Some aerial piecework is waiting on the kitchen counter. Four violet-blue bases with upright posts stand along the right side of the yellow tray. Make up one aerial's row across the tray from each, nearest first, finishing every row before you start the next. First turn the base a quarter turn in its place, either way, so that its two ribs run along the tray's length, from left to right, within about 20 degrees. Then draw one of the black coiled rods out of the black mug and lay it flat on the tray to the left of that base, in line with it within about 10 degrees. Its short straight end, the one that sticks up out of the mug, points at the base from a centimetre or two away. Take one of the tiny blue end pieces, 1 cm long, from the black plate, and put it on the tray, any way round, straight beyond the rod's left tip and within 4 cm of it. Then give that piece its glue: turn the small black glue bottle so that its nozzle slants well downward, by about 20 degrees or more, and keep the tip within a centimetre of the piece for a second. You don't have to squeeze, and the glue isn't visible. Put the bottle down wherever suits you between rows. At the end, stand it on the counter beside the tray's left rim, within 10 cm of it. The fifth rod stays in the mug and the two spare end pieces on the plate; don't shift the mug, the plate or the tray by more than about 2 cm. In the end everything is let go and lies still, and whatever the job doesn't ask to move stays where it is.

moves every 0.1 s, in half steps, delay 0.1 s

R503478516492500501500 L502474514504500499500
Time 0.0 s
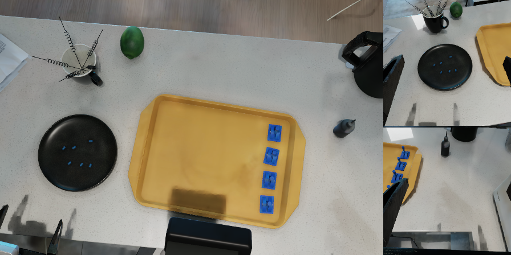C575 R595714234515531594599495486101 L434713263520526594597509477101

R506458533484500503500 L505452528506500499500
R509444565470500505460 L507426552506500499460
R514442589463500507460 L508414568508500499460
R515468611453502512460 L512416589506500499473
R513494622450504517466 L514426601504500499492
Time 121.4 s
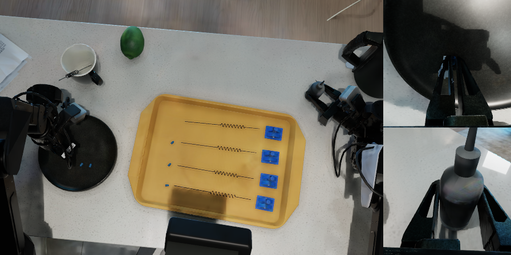C575 R585771348431516570571499570034 L425780310499600502579502438004

R498478498 L502482498
R500470500 L500468500
R500466502 L501456504
R503472504 L500458510
R502482502 L499466508
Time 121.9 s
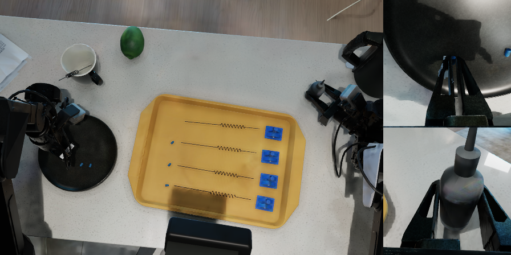C575 R585768348431517570571500570034 L426775308499600499579500438004

R502492502 L499480506
R502492502 L499488506
R502492502 L499492506
R502492502 L499494504
R502492502 L499494504
R502494502 L499494504
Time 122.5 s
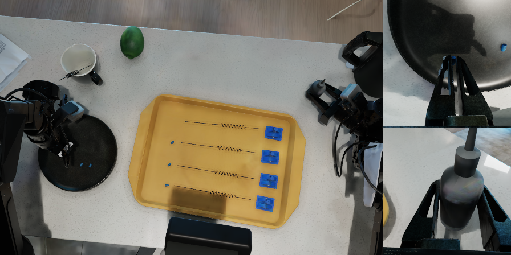C575 R585768348431517570571500570034 L426773308499600499579500438004

R502496502 L501494504
L500496502
hold
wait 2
L530500507
L562500516
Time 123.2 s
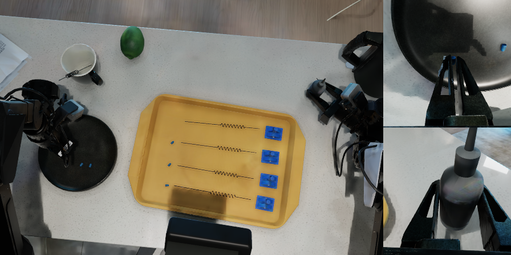C575 R585767348431517570571500570034 L427772309499600500580501440004

L604498526502504498497
L625496531
L642494536503504495497
L647492537505504495497
L649494537505506495497
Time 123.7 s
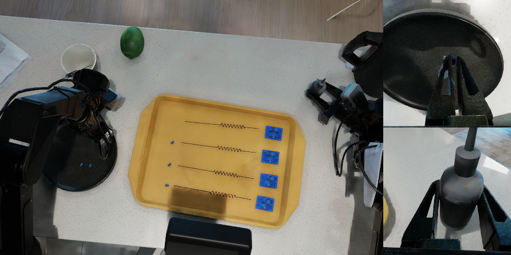C575 R585767348431517570571500570034 L456769317501600503580501440004

L649496537505506495497
L647506537505504495497
L645514537507504495497
L623534531505502495497
L601550523505502495497
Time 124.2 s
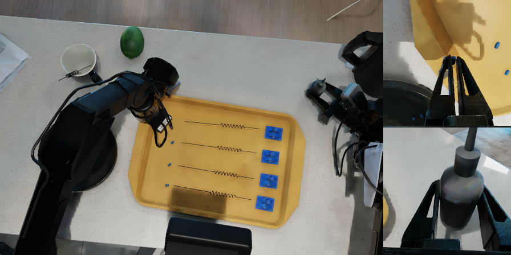C575 R585767348431517570571500570034 L490770326506600508579500439004

L561554514
L532552507
L511536502
L502522502
L500510500502500500514
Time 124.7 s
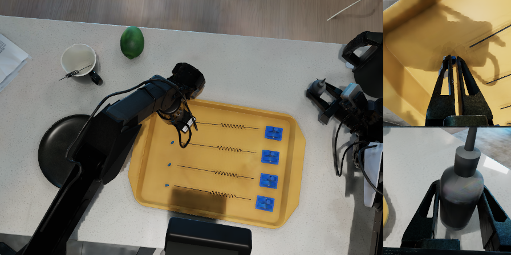C575 R585767348431517570571500570034 L499780327507599508578499438004

L500504500502500500513
L498502498500500502509
hold
hold
hold
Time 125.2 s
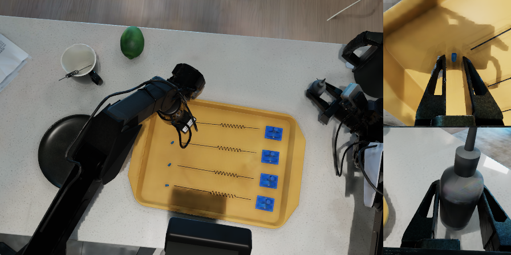C575 R585767348431517570571500570034 L499780328507599509579500438016

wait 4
R474492492486500511490 L493480505
R447484485471502521490 L485458509
R404470476457502532490 L456446524500500498513
R374464467448500538490 L432442540502500498513
R359466462444500540490 L400464552502496500507
R353470459442502539490 L390486554
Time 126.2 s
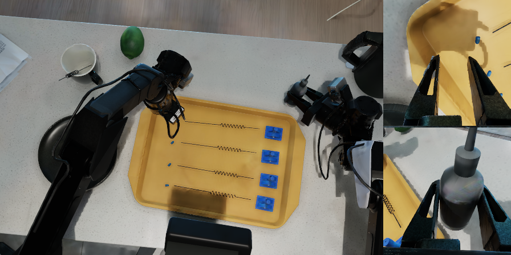C575 R564762343428524565567546558034 L487770334507599510578501437028

R350478455440504537490 L406498543
R348480454439502535490 L431502535
R348484456439502533490 L470502515
R350486457438504529490 L490502504
R350494455436506528490
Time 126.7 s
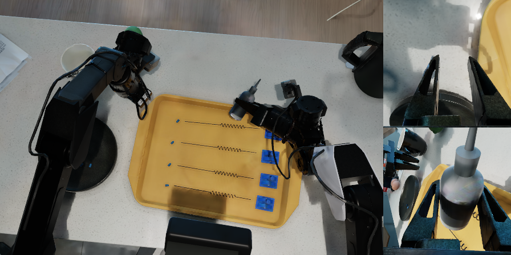C575 R530759332423535553548587513034 L472770341506599510579501439028

R350496457437508525490
R355504459435510524490
R361512460433510522490
R375522461430512516490
R388530465429514512490
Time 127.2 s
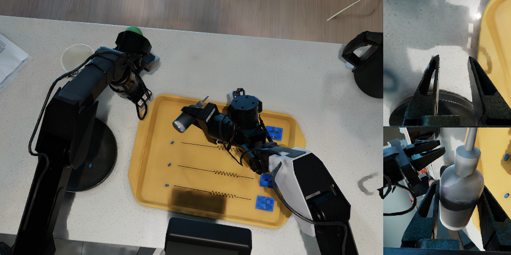C575 R497760324421547538527584452034 L472770341507599510579501439028

R412534475441514508490
R434540481450512507490
R461544489466508504490
R479544494482504501490
R491530497492500501490
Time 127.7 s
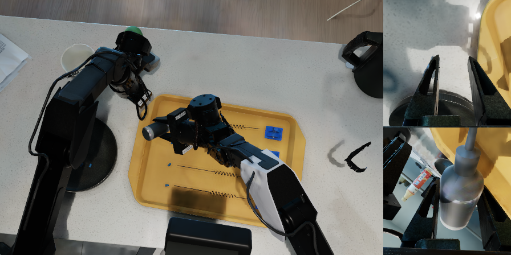C575 R484770319421556526517559421034 L472770341507599510579501439028

R495518497
R498504500
hold
hold
hold
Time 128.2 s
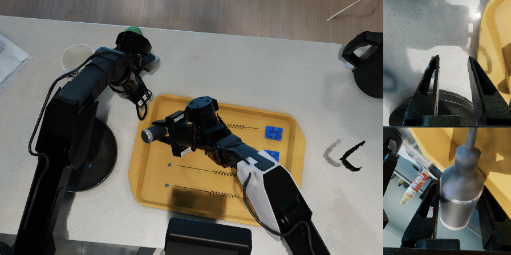C575 R483772319421556524517558421034 L472770341507599510579501439028

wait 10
R498484498508498499490
R497470496516494497490
R492454491533486494490
R485448482548480494490
R476454468557474492490
R470464459563470491490
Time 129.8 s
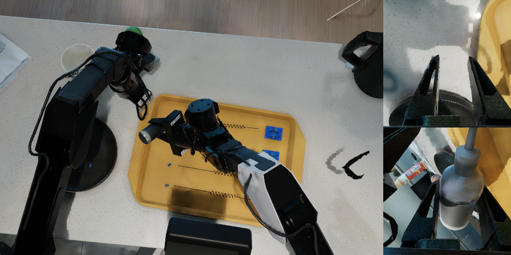C575 R481763317419550532530581449034 L472770341507599510579501439028

R467474449565470491490
R464478443565470491490
R461482438567470490490
R458484436565470491490
R456490433565470491490
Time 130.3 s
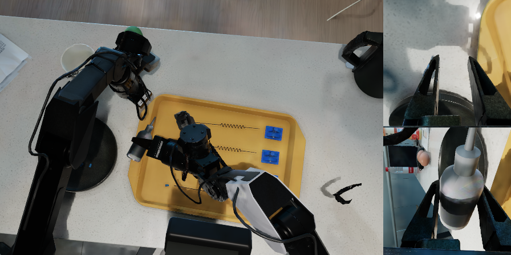C575 R472757305414536536543589515034 L472770341507599510579501439028

R455494431567468490490
R456502433565468491490
R458510434563470489490
R461516438565470489490
R461516442565468491490
